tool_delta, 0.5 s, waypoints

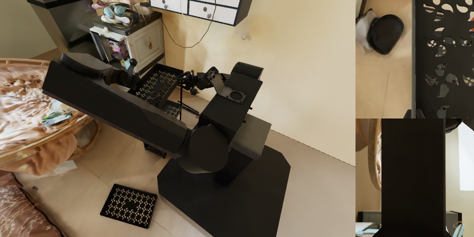R -2 519 687, -100 1 1, -1 -100 -2, 38. L -217 514 649, 29 76 59, 90 0 -44, 3. Camera 1097, 0 78 63, 100 0 0

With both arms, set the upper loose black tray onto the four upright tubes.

R501486502500501502462 L488497508502499499497
